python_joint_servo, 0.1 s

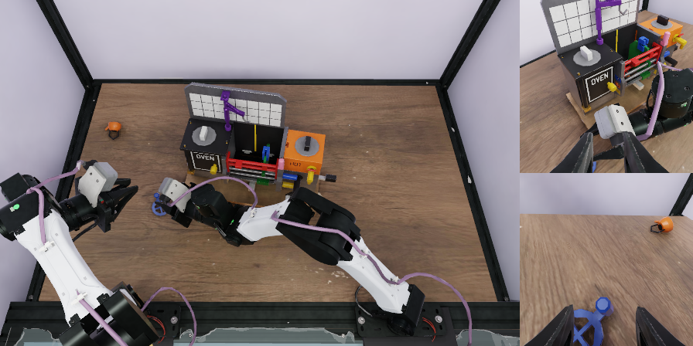R joints 62 139 83 40 2 -12, 296 265 66, 47 84 -27, 88 -42 22, 39. L joints 41 59 58 -80 67 80, 213 286 267, 66 -65 -37, -70 -71 0, 20. Camera -178 25 979, 51 -1 -86, 0 -100 1
right.servo_j([1.080, 2.418, 1.454, 0.700, 0.028, -0.217])
right.gripper.move(0.039)
left.servo_j([0.709, 1.024, 1.007, -1.397, 1.175, 1.398])
left.gripper.move(0.020)

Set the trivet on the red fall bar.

right.servo_j([1.137, 2.481, 1.631, 0.458, 0.239, -0.263])
left.gripper.move(0.019)
